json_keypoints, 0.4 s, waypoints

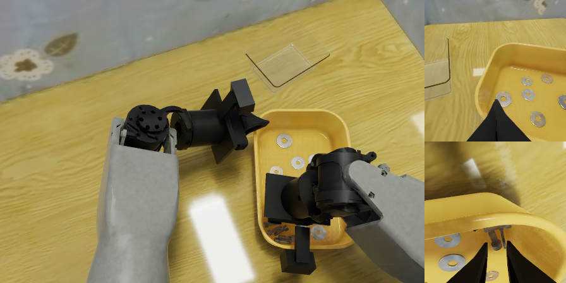R 344 -61 24, 18 16 -97, 55 80 23, 21. L 471 -108 75, -22 -89 -40, -97 24 -1, 0. Camera 263 109 662, 35 -20 -92, -50 -87 0
{"right": {"points": [321.9, -79.9, 140.0, 332.7, -77.7, 18.7, 355.4, -44.6, 28.4]}, "left": {"points": [496.4, -0.9, 123.3, 460.8, -105.4, 75.3, 480.2, -110.2, 75.5]}}

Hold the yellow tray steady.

{"right": {"points": [321.9, -79.4, 134.0, 334.0, -75.8, 13.3, 354.0, -46.5, 21.7]}, "left": {"points": [492.5, 0.0, 116.0, 457.3, -103.5, 65.5, 476.8, -108.1, 65.3]}}
